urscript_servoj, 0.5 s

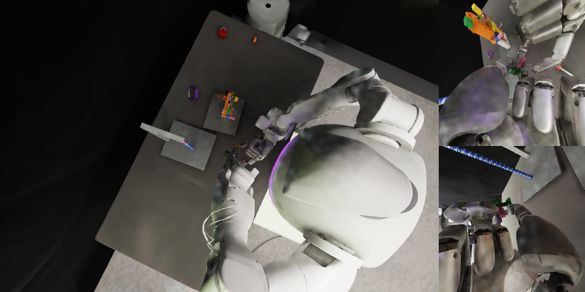R joints 6 -42 44 113 109 -33 -17, 313 28 152, 82 56 -6, 46 -73 -51, 26, tips -52 -69 199, -49 -101 198, -29 -70 100, -9 -76 95, 8 -85 85. L joints 136 -21 -64 125 74 -30 -9, 322 35 159, 7 -82 -57, -18 55 -82, 9, tips -41 88 189, -41 105 190, -23 78 97, -4 79 90, 17 85 83. Camera 347 107 1089, 4 -9 -100, -90 -44 0
servoj([0.1096, -0.7292, 0.7696, 1.9719, 1.8952, -0.5691, -0.2956]) # right
rq_move(184) # right
set_thumb([-0.052, -0.069, 0.199]) # right
set_index([-0.049, -0.101, 0.198]) # right
set_middle([-0.029, -0.070, 0.100]) # right
set_ring([-0.009, -0.076, 0.095]) # right
set_little([0.008, -0.085, 0.085]) # right
servoj([2.3689, -0.3692, -1.1116, 2.1843, 1.2869, -0.5261, -0.1584]) # left
rq_move(231) # left
set_thumb([-0.041, 0.088, 0.189]) # left
set_index([-0.041, 0.105, 0.190]) # left
set_middle([-0.023, 0.078, 0.097]) # left
set_ring([-0.004, 0.079, 0.090]) # left
set_little([0.017, 0.085, 0.083]) # left

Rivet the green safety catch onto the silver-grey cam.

servoj([0.0984, -0.7325, 0.7724, 1.9797, 1.8985, -0.5595, -0.2984]) # right
rq_move(178) # right
set_thumb([-0.051, -0.070, 0.199]) # right
set_index([-0.048, -0.101, 0.198]) # right
rq_move(255) # left
set_thumb([-0.041, 0.087, 0.190]) # left
